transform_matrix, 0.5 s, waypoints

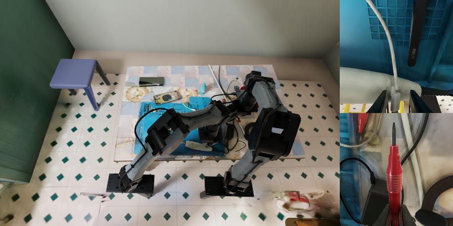R 319 -284 98, -1 0 -100, 9 -100 0, 10. L 185 -132 47, -25 -1 -97, 3 -100 0, 22. Camera -92 36 865, 47 2 -88, 3 -100 -1
right matrix: 0.996 0.090 -0.011 0.319 0.090 -0.996 -0.001 -0.284 -0.011 0.000 -1.000 0.098; gripper: 0.010
left matrix: 0.969 0.034 -0.246 0.185 0.033 -0.999 -0.006 -0.132 -0.246 -0.003 -0.969 0.047; gripper: 0.022

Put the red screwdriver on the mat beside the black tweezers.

right gripper: 0.000
left matrix: 0.964 0.031 -0.265 0.182 0.032 -0.999 -0.001 -0.128 -0.265 -0.008 -0.964 0.046
